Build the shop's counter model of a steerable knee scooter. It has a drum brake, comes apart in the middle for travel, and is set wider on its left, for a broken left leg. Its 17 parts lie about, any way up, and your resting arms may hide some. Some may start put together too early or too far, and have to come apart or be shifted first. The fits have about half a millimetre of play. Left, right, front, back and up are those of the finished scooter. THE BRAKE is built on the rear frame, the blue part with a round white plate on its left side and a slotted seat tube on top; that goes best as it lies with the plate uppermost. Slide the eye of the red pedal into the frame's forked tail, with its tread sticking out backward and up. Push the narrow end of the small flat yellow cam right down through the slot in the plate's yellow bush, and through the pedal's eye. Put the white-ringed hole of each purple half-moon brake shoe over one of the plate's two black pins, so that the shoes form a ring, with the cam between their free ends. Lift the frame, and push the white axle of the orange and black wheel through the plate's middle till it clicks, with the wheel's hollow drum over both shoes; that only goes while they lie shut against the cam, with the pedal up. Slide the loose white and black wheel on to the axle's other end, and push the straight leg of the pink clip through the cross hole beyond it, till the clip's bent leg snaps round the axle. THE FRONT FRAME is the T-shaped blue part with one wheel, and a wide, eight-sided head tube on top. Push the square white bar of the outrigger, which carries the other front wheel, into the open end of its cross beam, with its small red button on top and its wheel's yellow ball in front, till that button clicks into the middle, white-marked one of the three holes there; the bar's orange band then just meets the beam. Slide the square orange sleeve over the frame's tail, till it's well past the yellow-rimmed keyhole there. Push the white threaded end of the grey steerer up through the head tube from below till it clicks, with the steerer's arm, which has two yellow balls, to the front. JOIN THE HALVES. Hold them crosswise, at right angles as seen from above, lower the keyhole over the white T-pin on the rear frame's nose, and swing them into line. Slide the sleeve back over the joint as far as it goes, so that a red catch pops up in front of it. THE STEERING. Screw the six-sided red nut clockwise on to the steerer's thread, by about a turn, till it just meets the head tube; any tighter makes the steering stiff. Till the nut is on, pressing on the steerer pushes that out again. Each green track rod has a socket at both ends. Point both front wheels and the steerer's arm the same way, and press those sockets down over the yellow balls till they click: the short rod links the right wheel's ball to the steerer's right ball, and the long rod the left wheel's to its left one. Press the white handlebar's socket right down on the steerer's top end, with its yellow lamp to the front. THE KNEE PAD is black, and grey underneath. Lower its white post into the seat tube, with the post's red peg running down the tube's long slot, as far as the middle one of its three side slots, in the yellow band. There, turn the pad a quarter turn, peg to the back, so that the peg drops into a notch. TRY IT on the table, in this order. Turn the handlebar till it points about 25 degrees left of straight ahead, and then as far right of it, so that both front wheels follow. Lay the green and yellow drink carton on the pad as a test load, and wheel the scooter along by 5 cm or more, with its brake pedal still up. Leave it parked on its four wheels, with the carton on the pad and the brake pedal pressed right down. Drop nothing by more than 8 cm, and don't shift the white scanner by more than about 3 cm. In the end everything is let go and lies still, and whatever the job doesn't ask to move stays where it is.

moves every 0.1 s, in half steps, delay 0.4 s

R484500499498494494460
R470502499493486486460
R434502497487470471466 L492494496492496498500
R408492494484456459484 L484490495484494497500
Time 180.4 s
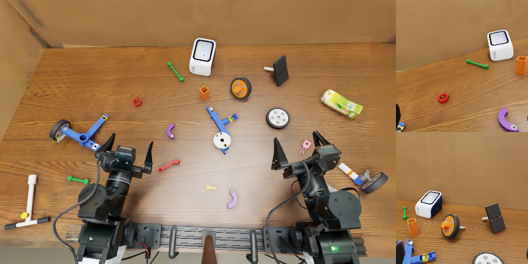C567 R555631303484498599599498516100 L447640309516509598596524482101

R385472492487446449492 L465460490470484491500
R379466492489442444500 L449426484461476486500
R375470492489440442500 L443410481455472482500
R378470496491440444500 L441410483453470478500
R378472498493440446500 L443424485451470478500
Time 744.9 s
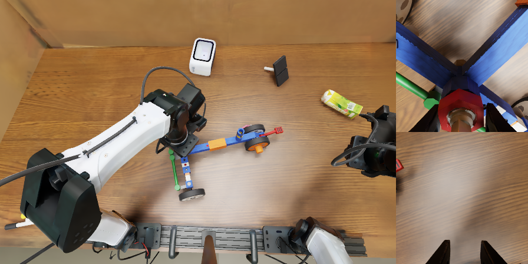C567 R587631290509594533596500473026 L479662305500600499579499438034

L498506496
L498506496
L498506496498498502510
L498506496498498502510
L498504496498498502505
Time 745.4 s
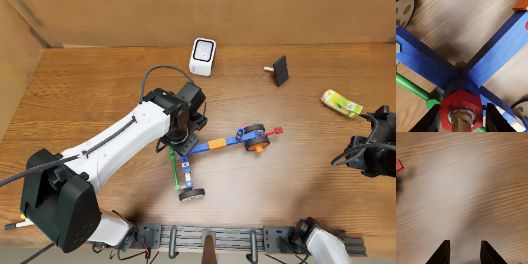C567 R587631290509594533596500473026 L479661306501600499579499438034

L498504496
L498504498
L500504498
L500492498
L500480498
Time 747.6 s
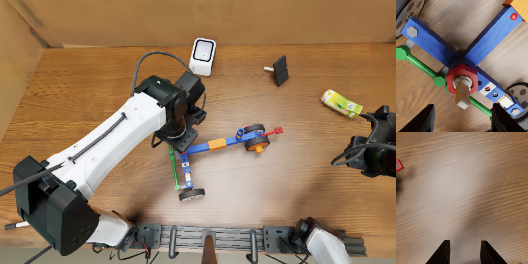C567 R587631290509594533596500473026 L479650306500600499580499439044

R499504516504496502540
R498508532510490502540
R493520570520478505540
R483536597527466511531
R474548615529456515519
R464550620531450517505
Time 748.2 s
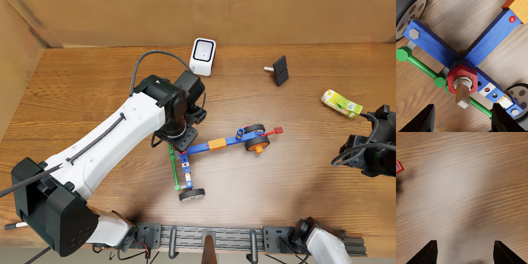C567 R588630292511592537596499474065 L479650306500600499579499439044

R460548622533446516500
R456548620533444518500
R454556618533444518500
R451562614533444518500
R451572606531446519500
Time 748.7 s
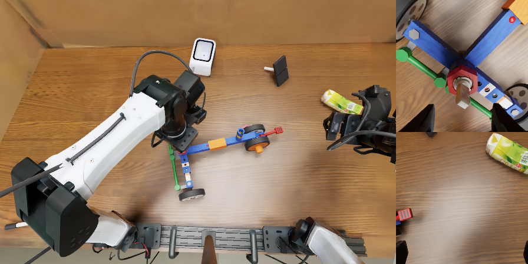C567 R590637317499580560600504495095 L479650306501600499579499439044

R451578602531446517500
R451582598531446517500
R451580598531448517500
R455568606535448514500
R459552614539448512500
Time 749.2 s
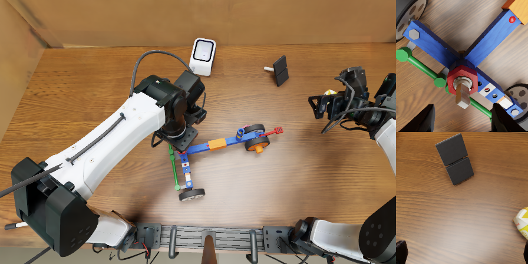C567 R588649344475561575596506527095 L479650306501600499579499439044

R457546608537452512500
R453546600533456512500
R452532574523466511500
R452518550514474507500
R463502528510482506500
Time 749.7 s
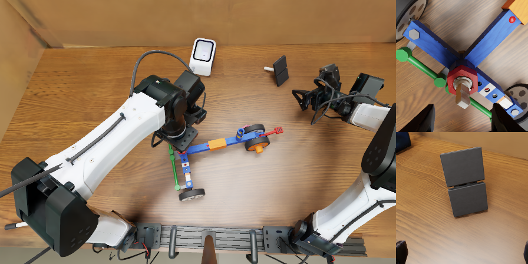C567 R585667367451543576585502553096 L479650306501600499579499439044

R475494517508488504500
R482496509504490504500
R484500505502492504500
R484502505502492504500
R484504505502492504500
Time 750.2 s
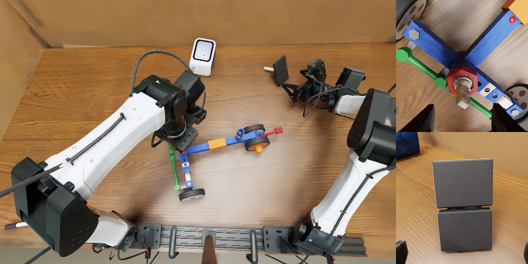C567 R580672377441534573578499563096 L479650306501600499579499439044

R486504503502494502500
R490502502
R494498502
hold
hold
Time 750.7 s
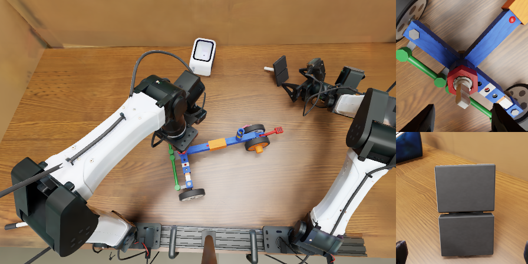C567 R579672378439533572576500565096 L479650306501600499579499439044

hold
hold
R496502508498498500491
R493504518498494500491
R485508527498492502495
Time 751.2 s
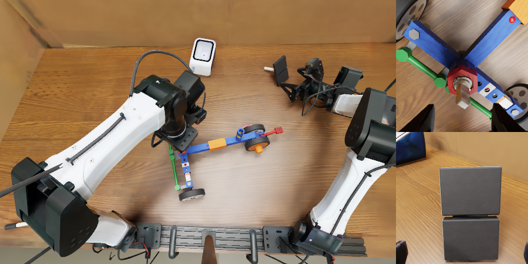C567 R578672378438532571575499566096 L479650306501600499579499439044

R481510529498490502500
R479512525496490502500
R487508515498494502500
R488504511
R490506508
R488506511
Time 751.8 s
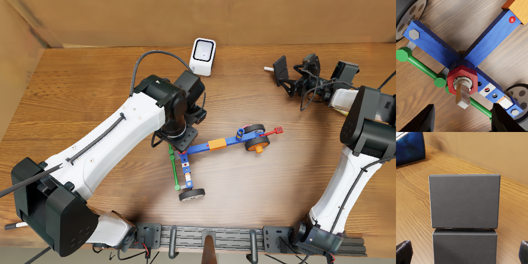C567 R576673384434532568572501569088 L479650306501600499579499439044

R488508511496500500500
R492506510
R494506510
R494510510
R498512506494504502500
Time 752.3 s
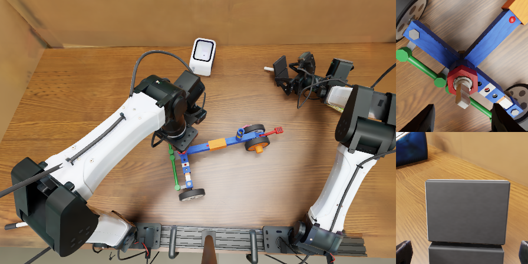C567 R573674386432532567570499571088 L479650306501600499579499439044

R502512504494504502500
R506508502496504500500
R506504502496504500500
R506502502
R506502502
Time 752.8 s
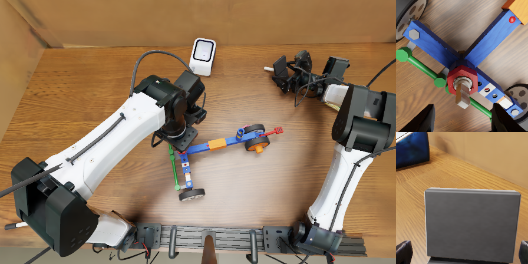C567 R571675387431531565569500572088 L479650306501600499579499439044

R506504502
R506502502
R506502502
R504502500
hold
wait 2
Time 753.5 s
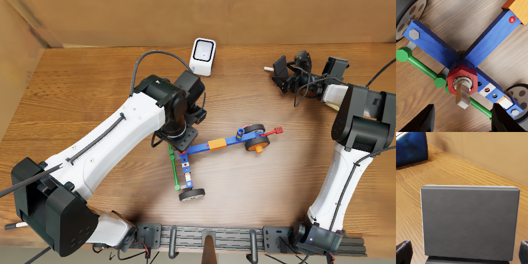C567 R571675388432532566570501572088 L479650306501600499579499439044

R500500500500500500460
R500500500500500500460
R500500498500500500475
R500500498500500500480
R500500498500500500480
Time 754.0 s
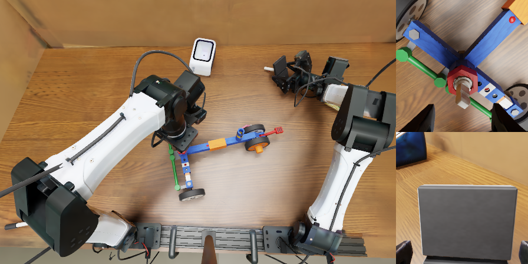C567 R571675388432532566570501571066 L479650306501600499579499439044

R500500498500500500480
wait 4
R496486496 L504498502504506494516
R494470492498502498490 L508496502508512490516
R478444467488508495490 L518492501515528475508
R465418442479512489490 L526484501522540461500
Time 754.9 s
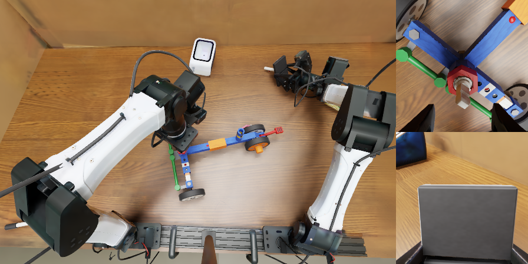C567 R571675388432532566570501571062 L479650306501600499579499439044

R446400423475518479490 L532476500528550451500
R436388417477520473490 L534476498527558447500
R436390411475522471490 L538478494527562447500
R442402409473526471490 L542480492527566447500
R447416404470528469490 L544478490529568445500
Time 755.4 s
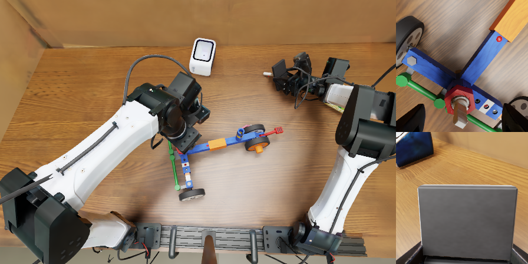C567 R567670378436545563574511567062 L483650310519597512569496428060

R449422402468530469490 L545476488531568442500
R449422404470530469490 L547474486531570440500
R451422404470532469490 L549470482533570438500
R454418408473534471490 L549468482533568440500
R454406418477534471490 L547478478527566443500
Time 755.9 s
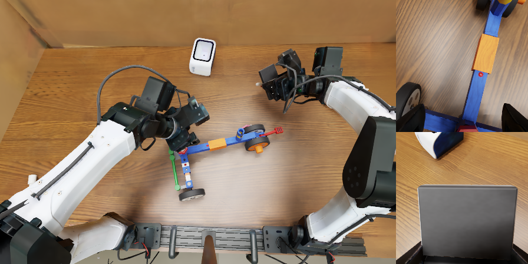C567 R550651356453570553582513555062 L491648315556581520538496408060

R452392424483534473490 L537486476520556453500
R450392424483536473490 L527486477514544461500
R455404430485534475490 L515486479509530474500
R457418438489534479490 L509488482503518484500
R472452465495530484490 L503494486500510490500
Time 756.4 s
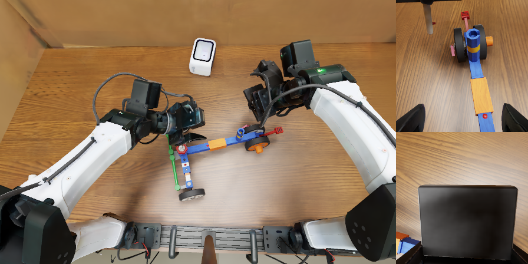C567 R536640330475592531591511541062 L499645317584553509503512401060

R483484485498524490490 L502496490498506492500
R498496500502518492490 L502498492498506492500
R502494504504510496490 L500498492498504494500
R500488506506504498490 L500500494496504496500
R500488506 L500502496
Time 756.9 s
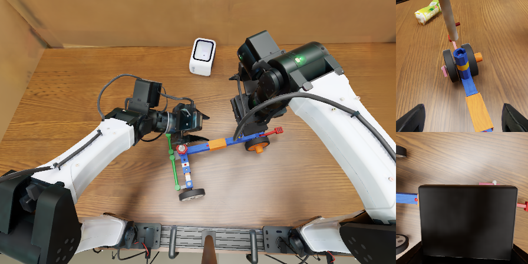C567 R526627315492598520596503526062 L501643315589545502493516402060

R500488506
R500488506
R500490506
R500492502
R500496502
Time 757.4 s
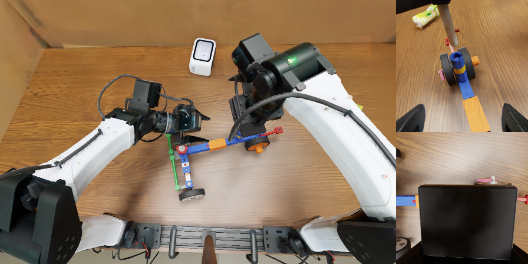C567 R526628315494598520597502522062 L502643314590543499492516402060

hold
hold
hold
hold
R498506500496498502490
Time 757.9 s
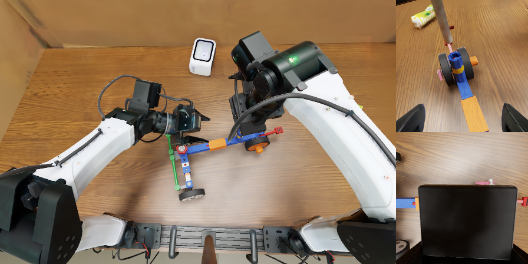C567 R526627316494597522597501522062 L502643314590543499491515401060

R496512500494498506490
R496518498494498506490
R492524496494496506490
R492530496494496506490
R496532490492496506490
R497530488492498504490
R497526488496498502490
R499520488
R501514488
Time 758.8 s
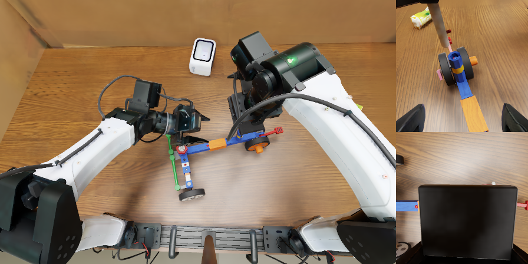C567 R525628317492597522597502523062 L502643314590543498491515401060

R502508490
R502508490
R502508490
R502504490
R500498494
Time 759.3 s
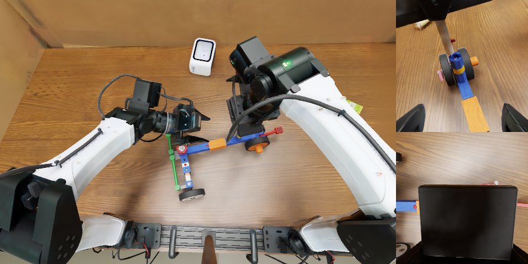C567 R525631317492598521597503523062 L502643314590543499491515401060

R500498496
hold
hold
hold
hold
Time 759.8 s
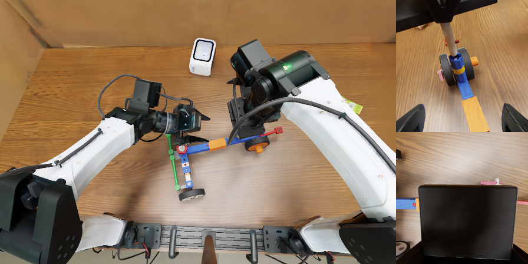C567 R525631316492598520597504523062 L502643314590543499491515402060

hold
R500502500
R500504502
R500508500
R500510500
R500510500
R502508500
R502508500
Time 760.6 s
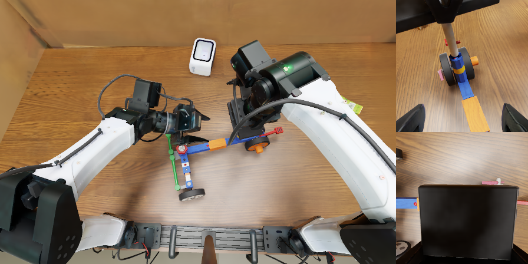C567 R525632316491598520597504524062 L502643314590543499492515402060

R502508500
R502506500
R502506498
hold
hold
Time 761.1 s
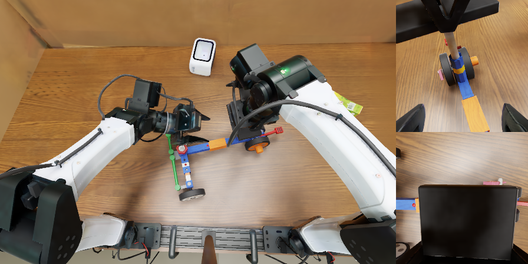C567 R525634316491598520597504524062 L502643314590543499492515402060

hold
hold
R502502500500502498508
R500506500
R500512500
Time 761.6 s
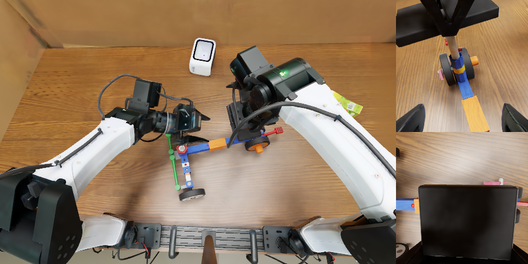C567 R525635315491598520597504524062 L502643314590543499492515402060

R502516500
R502516500
R502516500
R502514500
R502514500
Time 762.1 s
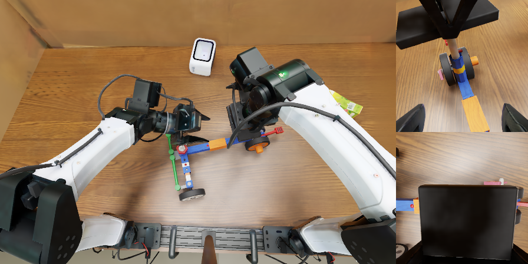C567 R525637315491598520597504524062 L502643314590543499492515402060

R502514500
R502516500
R502516500
R502516500
R502514500
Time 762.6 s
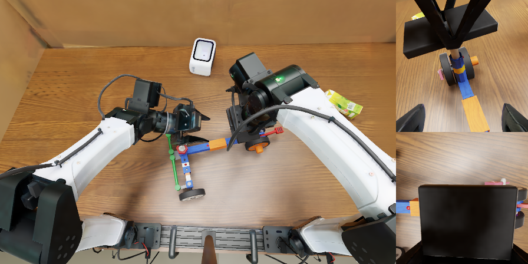C567 R525640315491598520597504524062 L502643314590543499492515402060

R502512500
R502508500
R502504500
hold
hold
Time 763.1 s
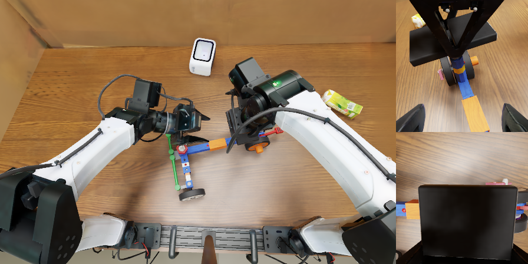C567 R525643315491598520597504524062 L502643314590543499492515402060

R502502500
R502504500
R502504500
hold
R500502500500494500500
R500500500500486500500
R500500500500476500500
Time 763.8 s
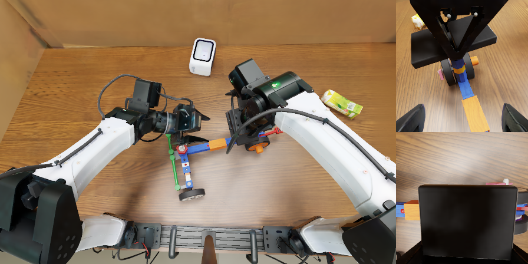C567 R525644315491598520597504524062 L502643314590543499492515402060

R498500498500468500500
R498500498500460500500
R500500500500456502500
R500500500498448502500
R500500498498442502500
R498500498498454502500
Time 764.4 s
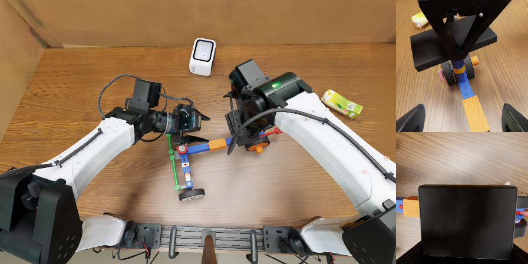C567 R525644315490598519593503536062 L502643314590543499492515402060

R498500500498470500500
R496500500498484500500
R498500502498492502500
hold
hold
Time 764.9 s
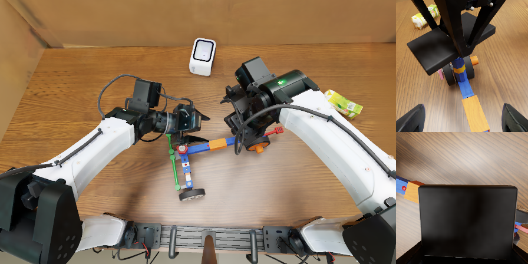C567 R525644315484598516580503559062 L502643314590543499492515402060

hold
hold
R496500502
R496500504
R496500504
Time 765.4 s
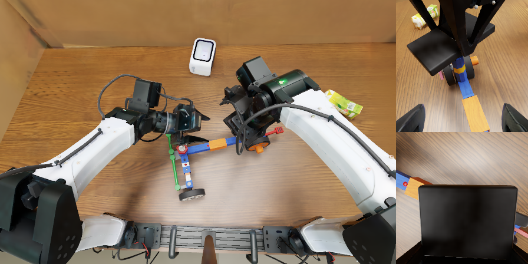C567 R525644315484597515578504562062 L502643314590543499492515402060

hold
hold
hold
hold
R500500502500494500500 L494498498
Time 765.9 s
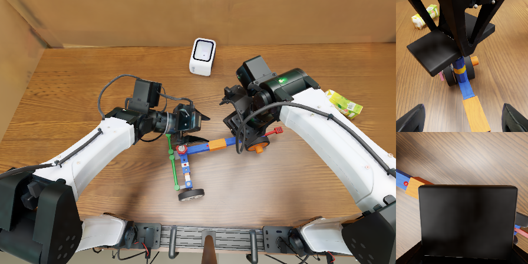C567 R525644315483598514578505562062 L502643314590543499492515401060

R500500500500486500500 L488494499
R500500500500478500500 L484492501
R500500500502470500500 L484486503
R500500500502464500500 L486482501506502496500
R500500500502460498500 L486480499506502496500
R500500500502468498500 L492480496506504496500
R500500500502466500500 L492478496508504496500
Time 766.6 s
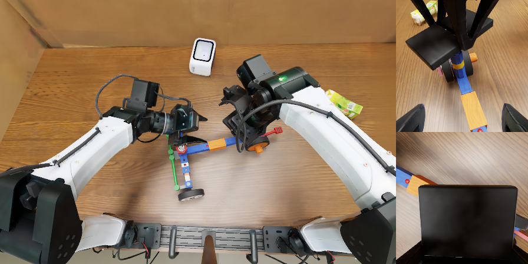C567 R525644315482598512573505568062 L499643314590544499493512401060

R500500500502460500500 L490476496508504494500
R500500500500468500500 L492478496506502494500
R500500500502462500500 L498478496508504494500
R500500498502456502500 L502478496506504494500
R500500498502448502500 L502478496506504496500
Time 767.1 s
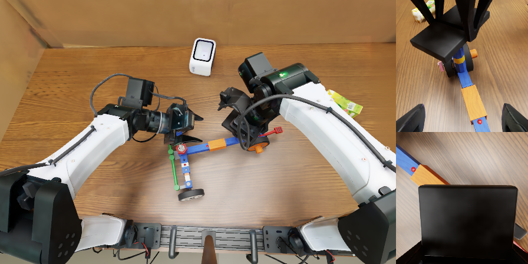C567 R525644315480598508557505582062 L496643314589545499493512401060

R498500498502444502500 L502480496506502496500
R498500498502444500500 L502482496506502496500
R498500498502442502500 L502484496504502496500
R498500500502444502500 L502490496
R498500500502444502500 L500494498
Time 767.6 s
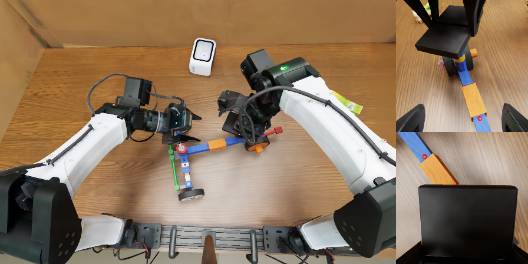C567 R525644315478598502534505594062 L496642314590545499492513401060

R498500500502448502500
R498500500502450504500
R498500500502454504500
R498500500502458504500
R498498500502462502500
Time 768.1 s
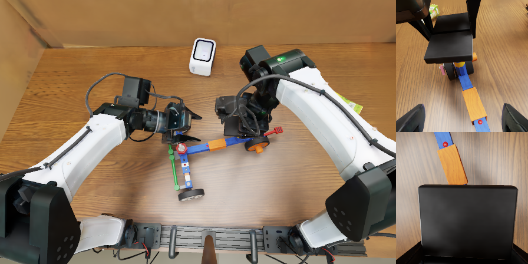C567 R525644315479598495502506600062 L496640314590543499491515402060

R498498500502468502500
R498502500502478502500
R498504500502486502500
R500506498502492502500
R500508496
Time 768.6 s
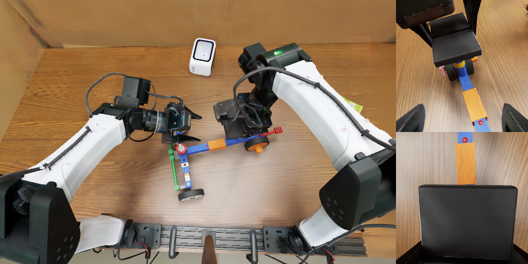C567 R525644315480597490478506597062 L496640314590543499491515402060

R500508496
R500508496
R500508496
R500508496
R500508496
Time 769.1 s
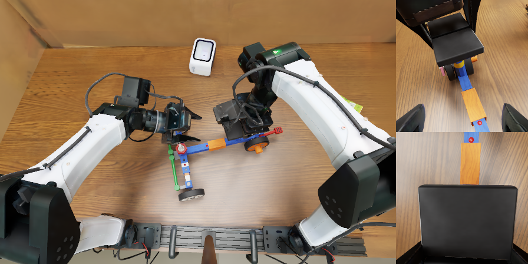C567 R525644315480597489474505596062 L496640314590543499491515402060

R500508496
R500508494
R502506494
R502504496
R502502496
R502502496
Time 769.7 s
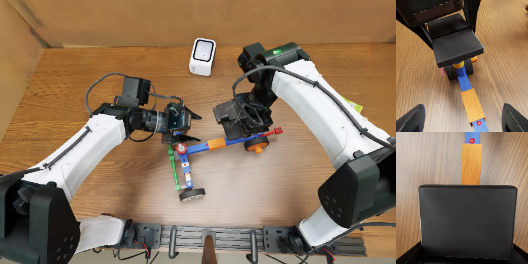C567 R525644315480597490473505596062 L496640314590543499491515401060

R502502496
R500500498
R500500500
R500500500500500500518
R500500500500500500518
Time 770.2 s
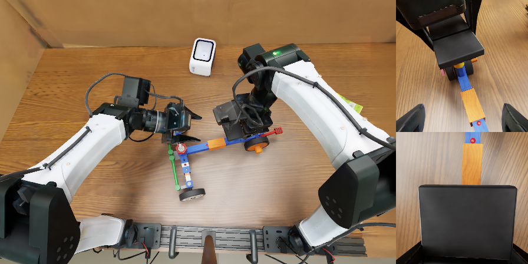C567 R525645315480597490472504596062 L496640314590543499491515402060

R500500500500500500510
hold
R500496502
R500496502
R498486504
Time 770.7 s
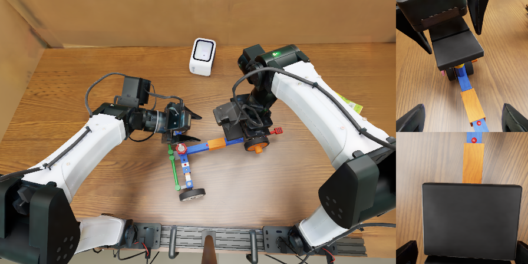C567 R525645315480597489472505596079 L496640314590543499491515402060

R498478506502502500500
R498468510
R501462512
R505456514
R509454514
R509460516
R507472514
R505484512
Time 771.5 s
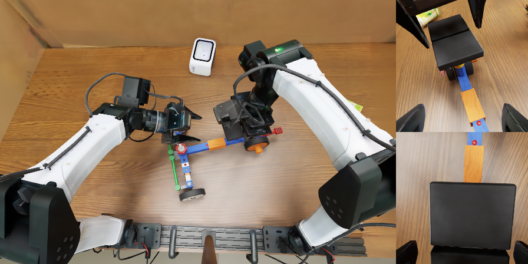C567 R525641315480597489472505596079 L496640314590543499491515402060

R502492510
R500494508
R500494508
R500494508
R500494508
